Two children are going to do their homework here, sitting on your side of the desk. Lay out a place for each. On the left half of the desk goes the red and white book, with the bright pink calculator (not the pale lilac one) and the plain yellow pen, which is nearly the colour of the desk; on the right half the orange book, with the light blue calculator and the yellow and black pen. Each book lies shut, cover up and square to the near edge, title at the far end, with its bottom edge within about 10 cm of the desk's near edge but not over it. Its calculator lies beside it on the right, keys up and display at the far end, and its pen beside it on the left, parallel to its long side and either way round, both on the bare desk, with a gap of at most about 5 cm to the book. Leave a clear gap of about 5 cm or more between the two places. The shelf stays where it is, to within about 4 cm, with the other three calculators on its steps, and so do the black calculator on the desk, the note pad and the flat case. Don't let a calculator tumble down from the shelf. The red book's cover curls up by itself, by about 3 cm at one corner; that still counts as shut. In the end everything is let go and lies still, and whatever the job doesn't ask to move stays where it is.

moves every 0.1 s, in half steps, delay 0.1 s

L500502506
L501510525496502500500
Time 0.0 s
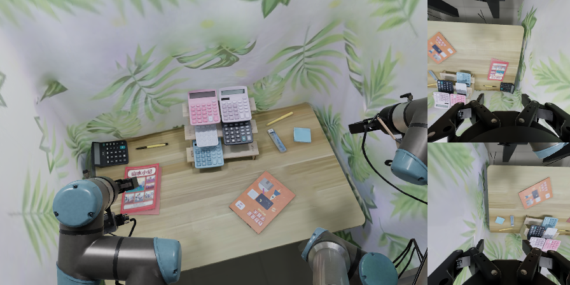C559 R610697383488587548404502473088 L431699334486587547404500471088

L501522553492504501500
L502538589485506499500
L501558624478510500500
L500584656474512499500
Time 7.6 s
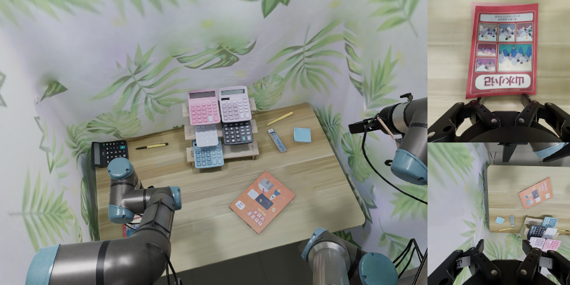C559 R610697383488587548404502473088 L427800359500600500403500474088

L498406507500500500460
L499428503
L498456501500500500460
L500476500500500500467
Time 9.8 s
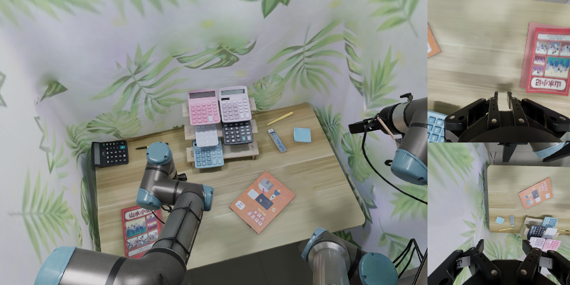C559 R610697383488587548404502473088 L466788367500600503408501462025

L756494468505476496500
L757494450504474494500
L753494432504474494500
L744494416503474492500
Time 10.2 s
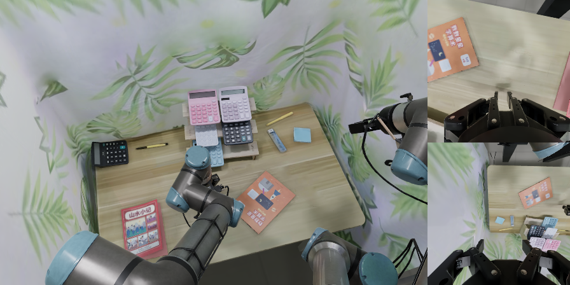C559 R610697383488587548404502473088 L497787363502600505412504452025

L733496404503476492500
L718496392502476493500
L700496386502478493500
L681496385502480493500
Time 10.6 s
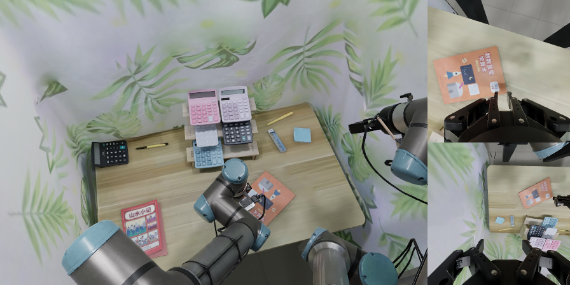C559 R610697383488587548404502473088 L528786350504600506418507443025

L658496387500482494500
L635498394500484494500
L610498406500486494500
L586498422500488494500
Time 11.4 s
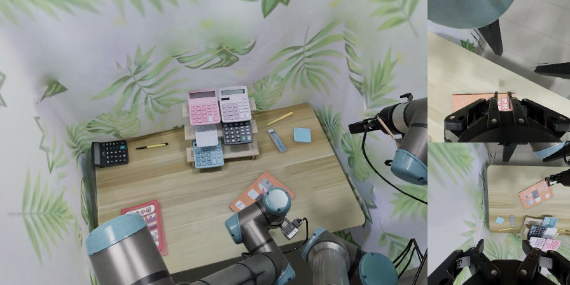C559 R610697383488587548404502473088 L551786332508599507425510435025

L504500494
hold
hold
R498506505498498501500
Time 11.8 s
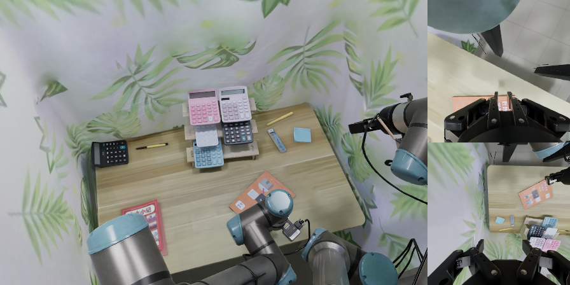C559 R610697383488587548404502473088 L551786332508599507425510435025

R489524521494494502500
R473554547486488503500
R451592573480482503500
R419636596472476505500
R383682607465470503500
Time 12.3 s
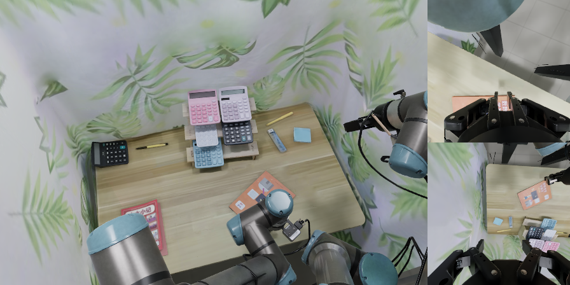C559 R606704389485589542405499468088 L551786332508599507425510435025

R398654585471474503500
R365686578465470498500
R332716565464468495500
R359678546470474494500
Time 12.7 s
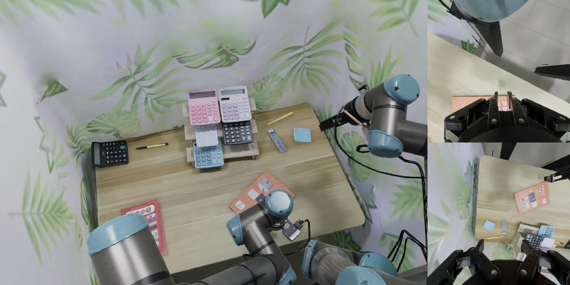C559 R592725400480594527410493458088 L551786332508599507425510435025

R327712528467470491500
R370660514476478492500
R341694495474474489500
R323718470473470485500
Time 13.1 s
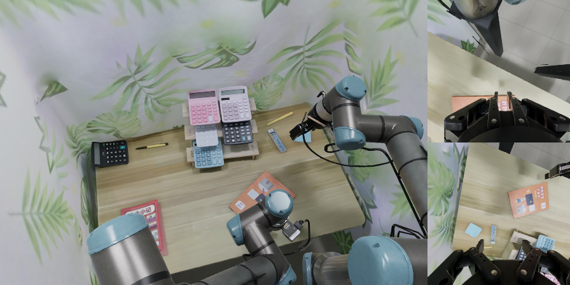C559 R573748404480597512415489449088 L551786332508599507425510435025

R355680470478476487500
R348694450476474483500
R357688435478474483500
R369678428481476484500
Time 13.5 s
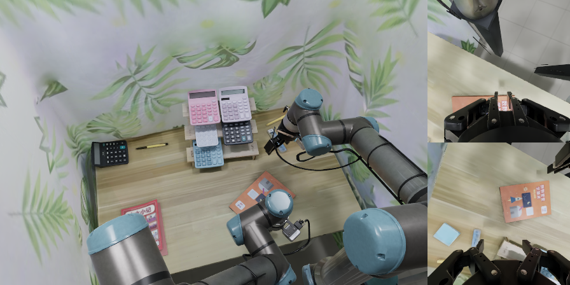C559 R552774399487599499421489440088 L551786332508599507425510435025

R395646433486480486500
R429600450490486491500
R458560469495492493500
R478532483497496497500
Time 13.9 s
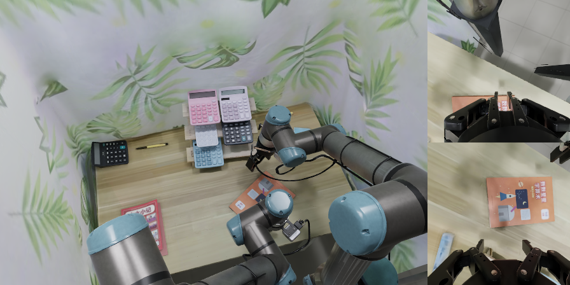C559 R543787393491599494425489435088 L551786332508599507425510435025

R490516491
R496508495
R497504499
hold
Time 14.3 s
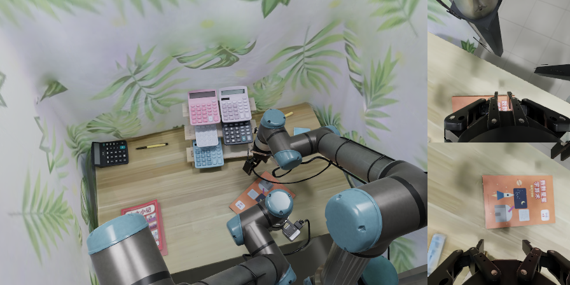C559 R541789392492599493425489435088 L551786332508599507425510435025

hold
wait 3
R502506499500500500460 L500512500
R504512499500500500460 L502524499
R506518498500502500460 L503536501
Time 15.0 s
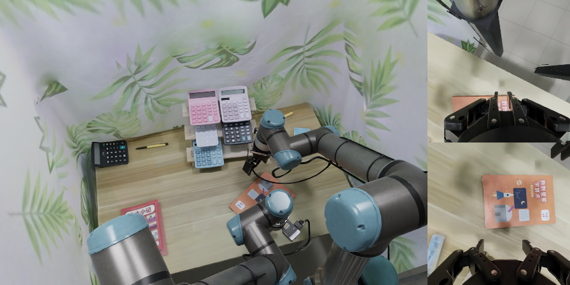C559 R541789392492599493425489435088 L551786332508599507425511435025

R507522497 L503546501
R507522497500502500460 L503546501
R506530498500502500463 L500548500
R506536498500500500477 L500548500
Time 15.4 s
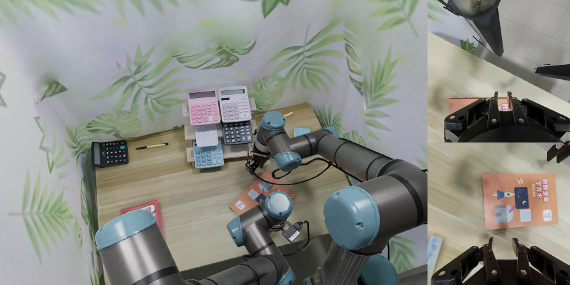C559 R542792391492599493425489435048 L552791332508599507425511435025

R504532499500500500477 L499540498
R504532499500500500483 L499536498
R502530499500500500494 L497532499
R504522499 L497524499
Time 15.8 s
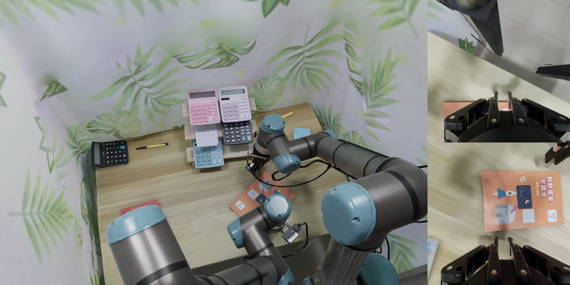C559 R542796391492599493425489435025 L552796332508599507425511435025

R504516499 L496516501
R512510491 L490510508
R517506483 L482506515
R528504485500512500500 L471504513500514500500
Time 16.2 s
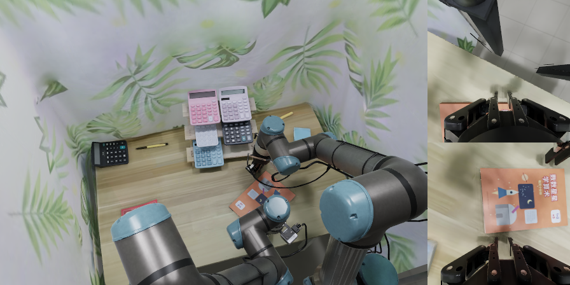C559 R543798391492599493425489435025 L551797333508599507425510435025

R536500488500524500500 L463504510500524500500
R539498491500532500500 L460502507500532500500
R543498494500540500500 L456500504500540500500
R547500493500544500500 L452502504500544500500
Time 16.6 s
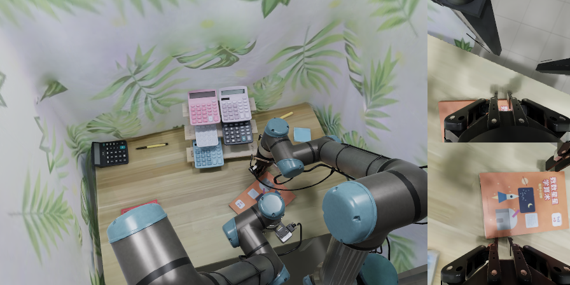C559 R547798390491599494419489443025 L547797334509599506419511443025

R543500494500542500500 L454502503500542500500
R544500492500544500500 L453502505500544500500
R545500489500546500500 L452502508500546500500
R542500488500544500500 L453504507501544502500
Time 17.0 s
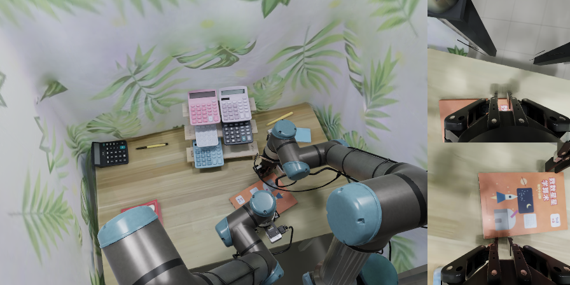C559 R552798389490599496410490459025 L543797335510599505410511459024

R544500485500544500500 L452504510499544503500
R543500483499546498500 L451504512499546503500
R540500482499544498500 L453504512500542504500
R541500480499546498500 L454506514498544505500
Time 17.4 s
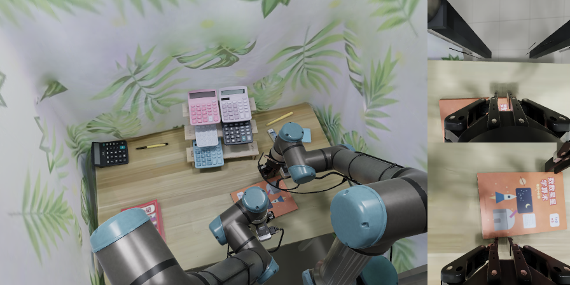C559 R557798387490599498403490476025 L538797336511599503403511477024

R541500478500546496500 L453506518498546507500
R500500500500500500500 L500500500500500500500
R500500500500500500500 L500500500500500500500
R493500505500492500500 L507498497499492498500
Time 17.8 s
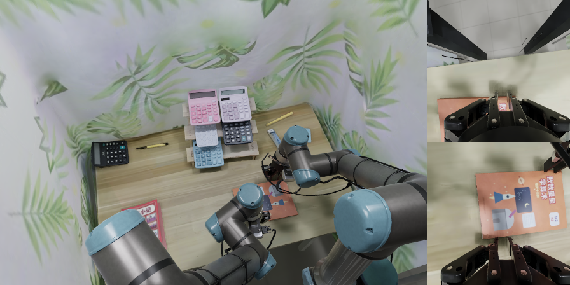C559 R560798386491600499401491488025 L535797337510599502402510486024

R494500502 L507498495499494498500
L503500497
hold
hold
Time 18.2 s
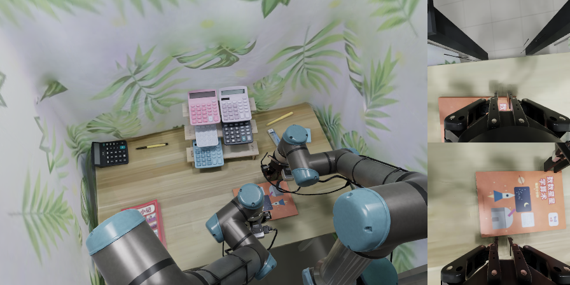C559 R559798386491600499402490485025 L536797337511599502402511484025

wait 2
L502498495
L505498490
L506496487
L506496487
L506498489
